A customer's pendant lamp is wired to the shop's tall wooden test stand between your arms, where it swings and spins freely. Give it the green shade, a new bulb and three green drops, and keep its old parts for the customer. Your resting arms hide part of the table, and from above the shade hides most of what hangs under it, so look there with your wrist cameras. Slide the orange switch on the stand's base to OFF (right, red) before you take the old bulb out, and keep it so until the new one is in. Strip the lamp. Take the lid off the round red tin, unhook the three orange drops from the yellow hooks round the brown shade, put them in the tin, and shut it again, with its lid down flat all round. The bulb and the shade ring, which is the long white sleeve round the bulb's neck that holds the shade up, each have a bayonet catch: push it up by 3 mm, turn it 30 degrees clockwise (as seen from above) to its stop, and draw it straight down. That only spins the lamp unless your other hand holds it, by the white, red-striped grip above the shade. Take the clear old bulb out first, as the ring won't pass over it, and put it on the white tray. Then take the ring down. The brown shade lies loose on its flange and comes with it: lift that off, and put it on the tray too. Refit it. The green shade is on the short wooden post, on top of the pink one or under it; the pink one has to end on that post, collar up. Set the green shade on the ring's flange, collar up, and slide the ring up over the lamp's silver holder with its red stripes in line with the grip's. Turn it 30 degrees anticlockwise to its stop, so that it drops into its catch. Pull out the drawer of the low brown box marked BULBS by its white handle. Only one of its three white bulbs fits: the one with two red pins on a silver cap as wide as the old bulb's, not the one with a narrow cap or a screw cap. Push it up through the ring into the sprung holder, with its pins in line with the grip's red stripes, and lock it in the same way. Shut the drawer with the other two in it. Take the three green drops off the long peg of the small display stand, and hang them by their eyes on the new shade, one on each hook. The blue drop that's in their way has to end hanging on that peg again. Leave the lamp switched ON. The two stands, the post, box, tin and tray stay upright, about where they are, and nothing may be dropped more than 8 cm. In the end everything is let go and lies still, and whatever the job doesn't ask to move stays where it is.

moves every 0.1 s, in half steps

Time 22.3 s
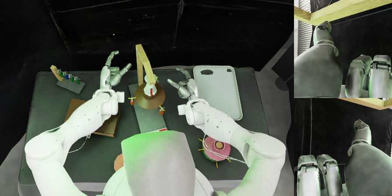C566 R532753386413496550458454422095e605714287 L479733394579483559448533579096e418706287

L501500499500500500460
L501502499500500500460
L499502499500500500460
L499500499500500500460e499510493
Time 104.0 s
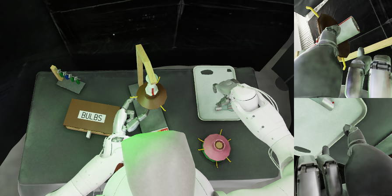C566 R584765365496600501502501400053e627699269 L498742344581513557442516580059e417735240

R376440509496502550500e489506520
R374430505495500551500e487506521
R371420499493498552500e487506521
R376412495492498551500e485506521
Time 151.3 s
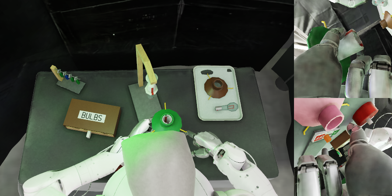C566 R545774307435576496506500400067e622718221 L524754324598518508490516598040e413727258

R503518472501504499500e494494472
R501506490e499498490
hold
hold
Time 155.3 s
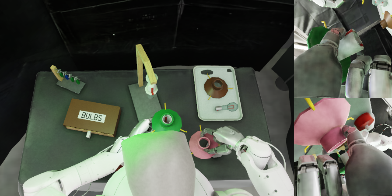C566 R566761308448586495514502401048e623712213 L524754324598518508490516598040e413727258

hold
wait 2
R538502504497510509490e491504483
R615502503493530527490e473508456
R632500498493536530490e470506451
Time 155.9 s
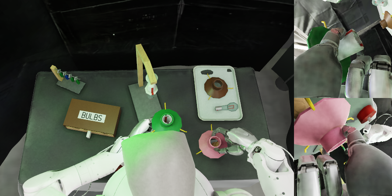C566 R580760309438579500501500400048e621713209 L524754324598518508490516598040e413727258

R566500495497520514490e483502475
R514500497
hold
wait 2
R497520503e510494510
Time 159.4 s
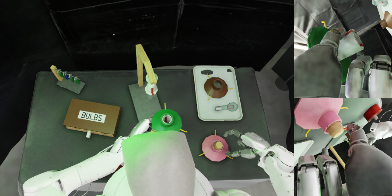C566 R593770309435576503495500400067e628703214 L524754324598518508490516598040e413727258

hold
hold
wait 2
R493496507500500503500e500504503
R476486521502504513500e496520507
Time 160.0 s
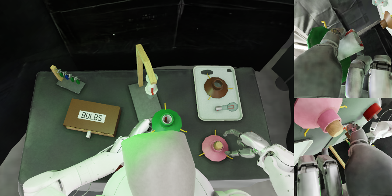C566 R591769310433574503495500400067e628704215 L524754324598518508490516598040e413727258

R455470537503506525500e489538511
R435456551503506537500e485552521
R423442561505504544500e482558533
R414430564506498545500e482558541
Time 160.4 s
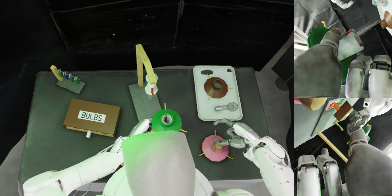C566 R576758321415552507492500400067e625714220 L524754324598518508490516598040e413727258

R414422559506494542500e481554548
R421424549505492538500e482546547
R437436536503490531500e485534541
R462460521503494517500e490520527
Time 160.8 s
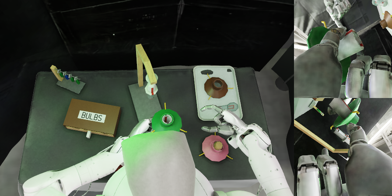C566 R562744330404529503497502400067e621722228 L524754324598518508490516598040e413727258

R486486506e496508510
hold
hold
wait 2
R497498503e500500506
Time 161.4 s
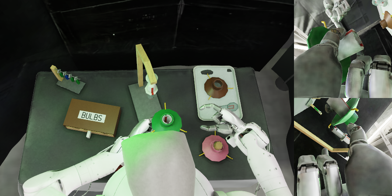C566 R560743331404528503497502400067e621723230 L524754324598518508490516598040e413727258

R490492510499498504500e500504514
R479484519499496507500e497508525
R468478527497496509500e497510534
R459470533496496510500e496510544
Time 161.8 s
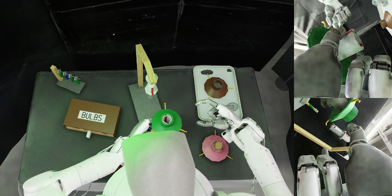C566 R555739335403522500500500400067e620725236 L524754324598518508490516598040e413727258

R452464537497492511500e496508552
R445458539496490513500e495506562
R441452540494490511500e495500565
R437450539493488507500e495494571
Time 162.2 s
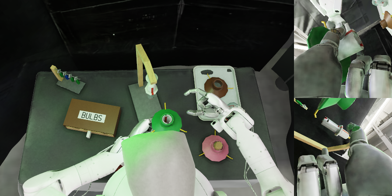C566 R543730343401514493507496400067e619725248 L524754324598518508490516598040e413727258

R437448536493486504500e495488574
R438450532494486503500e493482572
R441452529493486501500e495474571
R445454524491488497500e495468568
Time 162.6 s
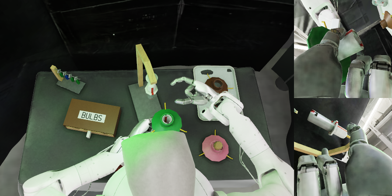C566 R529720350402511482517490402067e618721264 L524754324598518508490516598040e413727258

R451456522493488493500e496462561
R456460519494488492500e496460558
R465466516494490492500e496460550
R472472514496494490500e497460540
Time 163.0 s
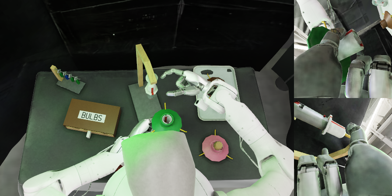C566 R521712353405516474524484404067e617713275 L524754324598518508490516598040e413727258

R477476511496496490500e499464533
R485480510496496493500e499470524
R492488506497498494500e499478518
R496492504e500486508
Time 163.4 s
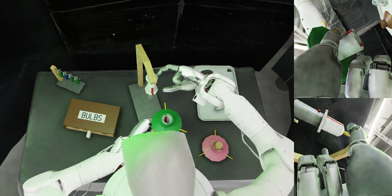C566 R518709355406520471525480405067e617707280 L524754324598518508490516598040e413727258

R500496503e499494504
hold
hold
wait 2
L493508516e503500506
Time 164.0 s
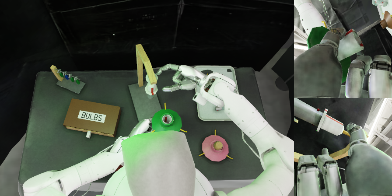C566 R518708355406520471525480405067e617706280 L524755325598518508490516598040e413727259

L474524555503498503490e506496520
L450532599506496506490e510492535
L436524622506494503490e513488544
L434510615506494500490e513486541
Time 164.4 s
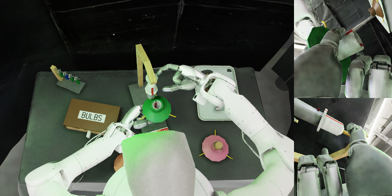C566 R518708355406520471525480405067e617706280 L513761346597520511486513598040e415725265

L454498575504496501490e507490527
L482496530e503496511
L499500504
hold
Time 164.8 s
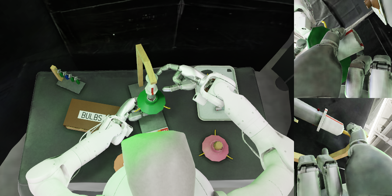C566 R518708355406520471525480405067e617706280 L508760352597520513485511598040e415724268

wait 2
L499478501e492494500
L499434501e475476500
L497404500e462462499
L496420496e467466499
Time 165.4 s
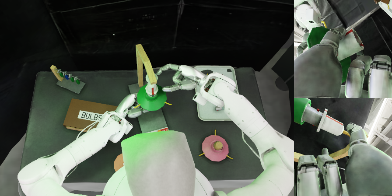C566 R518708355406520471525480405067e617706280 L509747352597520513485511598040e411720268

L496466499e484484499
L497494500
hold
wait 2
R477506494e492506506
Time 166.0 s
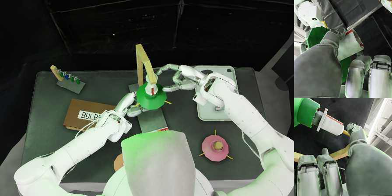C566 R517709355406520471525480405067e617707280 L508744352597520513485511598040e409718268

R438516481e480516514
R431518474e477518514
R465508485e487510507
R491500497
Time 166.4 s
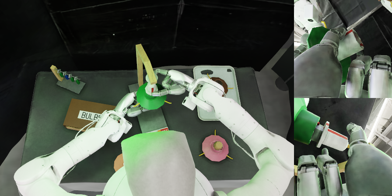C566 R507711352406520471525480405067e614709282 L508744352597520513485511598040e409718268

hold
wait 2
L500496500
L500494500
L501494501
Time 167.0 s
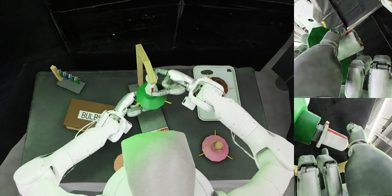C566 R507711352406520471525480405067e614709282 L508744352597520513485511598040e409718268

L501494501
L500492500
L500492500
L500492500
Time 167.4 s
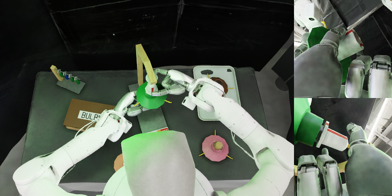C566 R507711352406520471525480405067e614709282 L508742352597520513485511598040e409717268

L500492500
L500492500
L500494500
hold
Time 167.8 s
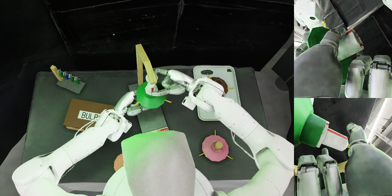C566 R507711352406520471525480405067e614709282 L508741352597520513485511598040e409717268

hold
hold
hold
L500500500
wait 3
R500500500500498500460
R500500500500498500460
R501500499500500500475
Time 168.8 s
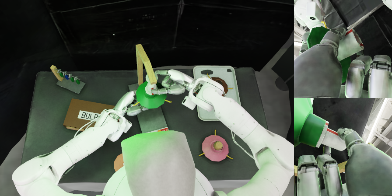C566 R507711352407520471525480405030e614709282 L508741352597520513485511598040e408717268

R501502501500500500491
R500502500500500500491
R500502500499500499491
hold
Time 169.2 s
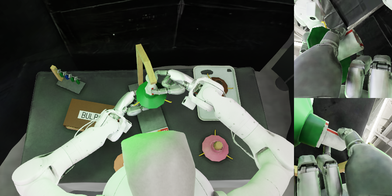C566 R507711352407520471525480405030e614709282 L508741352597520513485511598040e409717268

hold
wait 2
L500500500500486500490
L500500500500472500490
L501500499500466500490
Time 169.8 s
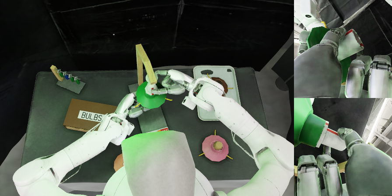C566 R507711352407520471525480405030e614709282 L508741352594520526471511595040e409718267

L501500499500464500490
L503500497499464499490
L503500497499464499490
L503500497500470500490
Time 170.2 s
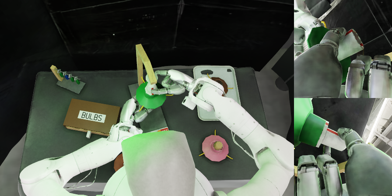C566 R507711352407520471525480405030e614709282 L508741352584520551447512584040e413722267

L501500499500476500490e527534487
L501500499500482500490e527540476
L503502497500486500490
L501500499500488500490
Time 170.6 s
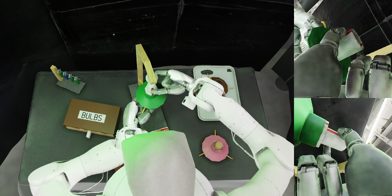C566 R507711352407520470525480405030e614709282 L508741352576520561436511576040e418728264

L501500499500492500490e525536469
L501500499500492500490e555572419
L501500499500490500490
L500500500500500500490
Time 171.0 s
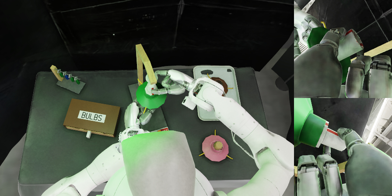C566 R507711352407520470526480406030e614709282 L509741352573521565432511572040e426738253

L500500500500500500490
hold
hold
hold
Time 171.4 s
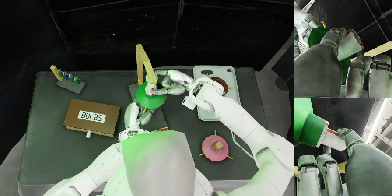C566 R507711352407520470526480406030e614709282 L509741352573521565432511572040e427739252

Le496496507
R501500501501500499521 L500502500
R501500501501500499521 L500504500
R500500500500500500513 L500506500e525520469
